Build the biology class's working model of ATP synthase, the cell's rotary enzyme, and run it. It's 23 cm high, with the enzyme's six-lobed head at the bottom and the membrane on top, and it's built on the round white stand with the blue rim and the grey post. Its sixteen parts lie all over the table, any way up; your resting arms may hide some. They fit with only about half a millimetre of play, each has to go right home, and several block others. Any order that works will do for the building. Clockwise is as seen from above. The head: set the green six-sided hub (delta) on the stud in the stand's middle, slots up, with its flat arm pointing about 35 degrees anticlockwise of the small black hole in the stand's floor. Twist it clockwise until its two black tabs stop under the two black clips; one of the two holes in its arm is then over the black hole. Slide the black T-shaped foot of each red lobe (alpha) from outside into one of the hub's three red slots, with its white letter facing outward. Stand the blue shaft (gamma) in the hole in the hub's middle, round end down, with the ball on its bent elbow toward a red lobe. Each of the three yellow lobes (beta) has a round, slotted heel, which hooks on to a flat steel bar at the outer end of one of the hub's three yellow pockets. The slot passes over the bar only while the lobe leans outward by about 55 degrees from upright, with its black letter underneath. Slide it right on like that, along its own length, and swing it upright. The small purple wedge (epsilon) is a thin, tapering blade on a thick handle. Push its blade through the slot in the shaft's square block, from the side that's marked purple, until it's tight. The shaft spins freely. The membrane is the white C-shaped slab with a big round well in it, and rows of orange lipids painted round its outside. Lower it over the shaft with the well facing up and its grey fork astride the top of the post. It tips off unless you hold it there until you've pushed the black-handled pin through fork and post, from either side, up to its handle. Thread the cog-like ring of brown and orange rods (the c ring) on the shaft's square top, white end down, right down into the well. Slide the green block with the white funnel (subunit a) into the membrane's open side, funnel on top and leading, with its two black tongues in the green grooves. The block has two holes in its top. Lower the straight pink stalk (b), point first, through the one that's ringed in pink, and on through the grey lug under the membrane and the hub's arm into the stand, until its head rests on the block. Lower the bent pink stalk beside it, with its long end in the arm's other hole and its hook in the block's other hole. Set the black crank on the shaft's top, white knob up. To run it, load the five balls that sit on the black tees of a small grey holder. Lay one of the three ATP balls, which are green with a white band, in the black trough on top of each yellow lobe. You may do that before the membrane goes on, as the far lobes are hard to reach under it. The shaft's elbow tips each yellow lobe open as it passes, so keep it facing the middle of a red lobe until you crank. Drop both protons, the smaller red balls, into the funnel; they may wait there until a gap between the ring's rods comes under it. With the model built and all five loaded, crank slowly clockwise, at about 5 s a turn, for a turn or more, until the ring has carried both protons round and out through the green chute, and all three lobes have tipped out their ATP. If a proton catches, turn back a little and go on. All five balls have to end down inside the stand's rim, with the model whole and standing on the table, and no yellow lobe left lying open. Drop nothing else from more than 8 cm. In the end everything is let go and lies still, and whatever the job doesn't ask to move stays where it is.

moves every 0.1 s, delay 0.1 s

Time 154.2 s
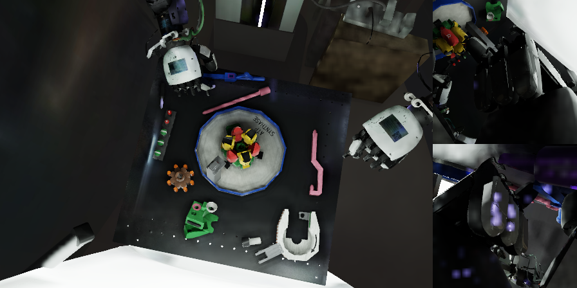C575 R499791372577563498505497600026 L580743313461589522423482438037

R499506500500500501478
R498505499500501501487
R496504499500501502494
R496503499500501502494
R496503499501501501495
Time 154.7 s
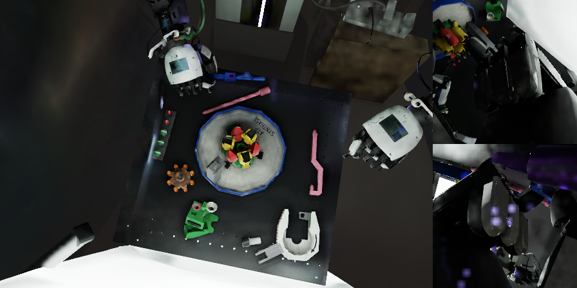C575 R500791372578563498505498600009 L580743313461589522423482438037

R496503499
R496503499
R497503499
R497504499
R497503499
R497503499
R497503499
R497503499
R497493499
R496483499
